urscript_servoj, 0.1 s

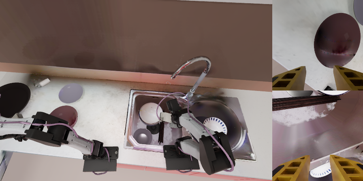R joints 15 63 24 -38 15 -63, 184 -227 232, 27 -19 -94, 93 -21 31, 29. L joints 84 107 96 -81 24 35, 102 559 370, 40 -9 -91, 69 -63 36, 40. Camera -169 27 1145, 54 -1 -84, -2 -100 -1
servoj([0.2536, 1.0948, 0.4145, -0.6672, 0.2547, -1.1040]) # right
rq_move(176) # right
servoj([1.4665, 1.8712, 1.6737, -1.4222, 0.4124, 0.6079]) # left
rq_move(146) # left

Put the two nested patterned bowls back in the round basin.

servoj([0.4028, 1.1759, 0.4325, -0.6198, 0.1890, -1.0581]) # right
rq_move(173) # right
rq_move(147) # left
